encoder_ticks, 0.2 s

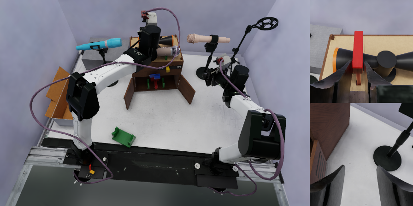R joints -6 82 44 25 -33 -15, 427 -261 200, 86 47 -19, 49 -86 13, 46. L joints -38 111 103 -3 -48 -8, 508 62 322, 98 18 -13, 18 -98 -1, 14. Camera -188 -13 849, 53 2 -85, 7 -100 2
1984,2982,2545,2335,1675,1876,46,1617,3311,3224,2015,1505,1955,14

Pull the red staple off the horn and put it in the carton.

1989,2993,2531,2316,1669,1874,46,1625,3316,3275,1964,1525,1953,0
